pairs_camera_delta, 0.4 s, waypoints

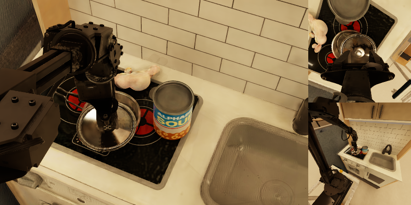R -69 14 656, 0 55 83, 9 83 -55, 39. Camera 629, 0 -57 -82

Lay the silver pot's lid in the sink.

position x=-4 y=+0 z=+10 rotation rx=-0.1 ry=-0.3 rz=-0.9 grip=-1
